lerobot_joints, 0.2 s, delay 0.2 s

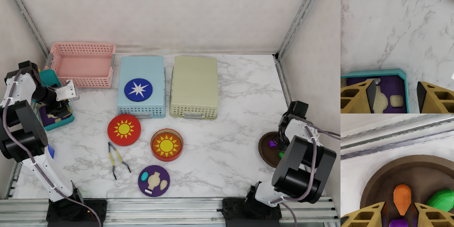R joints -26 83 43 -32 16 71, 235 -480 55, 14 -39 -91, -97 15 -21, 27. L joints 22 110 86 -61 22 93, 377 384 104, 21 -33 -92, -94 -32 -10, 43. Camera -170 -2 969, 51 -2 -86, -1 -100 1
{"right_j1.pos": -26.1, "right_j2.pos": 83.0, "right_j3.pos": 42.8, "right_j4.pos": -31.6, "right_j5.pos": 15.9, "right_j6.pos": 70.7, "right_grip.pos": 29, "left_j1.pos": 22.4, "left_j2.pos": 110.3, "left_j3.pos": 86.3, "left_j4.pos": -61.0, "left_j5.pos": 21.5, "left_j6.pos": 92.6, "left_grip.pos": 46}

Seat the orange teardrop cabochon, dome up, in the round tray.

{"right_j1.pos": -26.1, "right_j2.pos": 83.0, "right_j3.pos": 42.8, "right_j4.pos": -31.6, "right_j5.pos": 15.9, "right_j6.pos": 70.7, "right_grip.pos": 29, "left_j1.pos": 26.2, "left_j2.pos": 123.3, "left_j3.pos": 99.9, "left_j4.pos": -60.6, "left_j5.pos": 21.2, "left_j6.pos": 88.7, "left_grip.pos": 45}
